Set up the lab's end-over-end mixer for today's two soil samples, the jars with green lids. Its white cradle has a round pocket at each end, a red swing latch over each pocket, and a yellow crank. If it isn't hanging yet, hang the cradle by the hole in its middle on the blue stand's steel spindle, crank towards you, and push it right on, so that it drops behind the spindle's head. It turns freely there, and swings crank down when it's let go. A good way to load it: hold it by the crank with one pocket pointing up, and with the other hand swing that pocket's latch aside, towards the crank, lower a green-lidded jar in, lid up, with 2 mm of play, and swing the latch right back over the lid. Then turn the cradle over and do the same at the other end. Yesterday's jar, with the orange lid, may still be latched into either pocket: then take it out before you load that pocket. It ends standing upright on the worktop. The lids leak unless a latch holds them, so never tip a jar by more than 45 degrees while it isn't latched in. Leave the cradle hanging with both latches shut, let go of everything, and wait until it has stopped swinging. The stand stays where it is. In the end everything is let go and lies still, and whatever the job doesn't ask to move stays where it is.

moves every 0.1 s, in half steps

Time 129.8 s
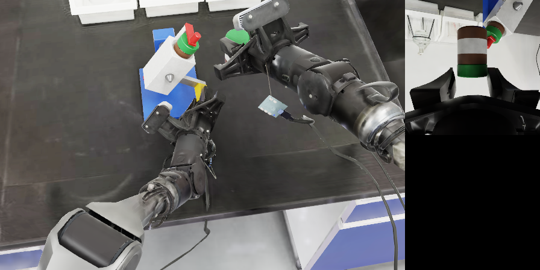C558 R516641384452540578415500448040 L502685387516519597448585492020

L516498484502508502490
L521500483502510502490
L523500481502512502490
L527500479502512502490
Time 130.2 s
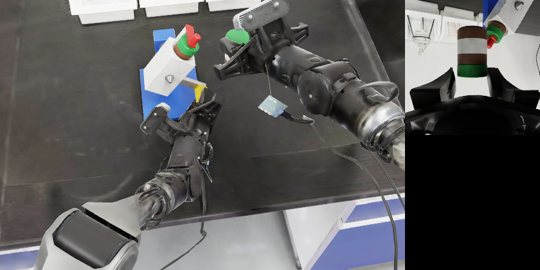C558 R516641384452540578415500448040 L502685386519519596448585494020

L529500478502512502490
L529500478502512502490
L532502476501512504490
L535502479501510504490
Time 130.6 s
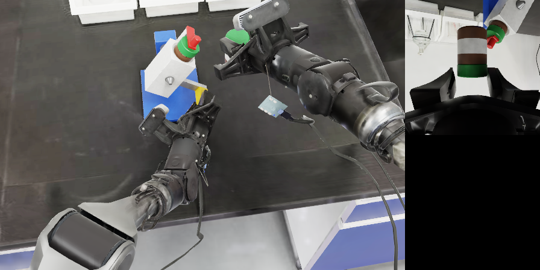C558 R516641384452540578415500448040 L502684384521519596449586495020

L537502479503508505490
L539502479503508505490
L541502477501508504490
L541502479501508504490
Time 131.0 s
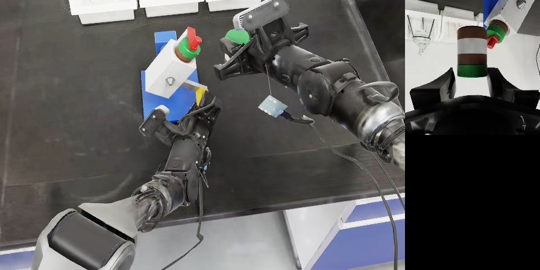C558 R516641384452540578415500448040 L503684384522519596448586495020

L541502481501508504490
L539504481501508504490
L539504483501508506490
L539504483501508506490
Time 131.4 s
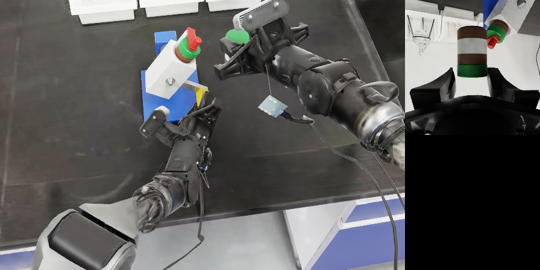C558 R516641384452540578415500448040 L503684384521519596449586495020

L539504483501508506490
L536504485501508506490
L532504486501508506490
L528504488501508506490
